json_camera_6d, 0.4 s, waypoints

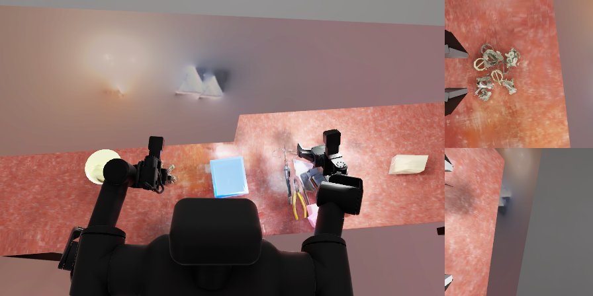R 324 -29 1213, -18 -55 81, 97 -22 7, 107. L -222 117 1224, 0 21 98, 100 5 -1, 38. Camera 1259, 1 -35 -94
{"right": {"position": [0.324, -0.029, 1.213], "rotation": [-0.135, -0.804, -0.579, 0.974, -0.216, 0.074], "gripper": 0.107}, "left": {"position": [-0.222, 0.117, 1.224], "rotation": [0.055, -0.977, 0.207, 0.998, 0.055, -0.007], "gripper": 0.038}}

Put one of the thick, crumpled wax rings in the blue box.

{"right": {"position": [0.324, -0.029, 1.213], "rotation": [-0.135, -0.804, -0.579, 0.974, -0.216, 0.074], "gripper": 0.107}, "left": {"position": [-0.198, 0.064, 1.251], "rotation": [0.468, -0.833, 0.295, 0.884, 0.443, -0.152], "gripper": 0.038}}
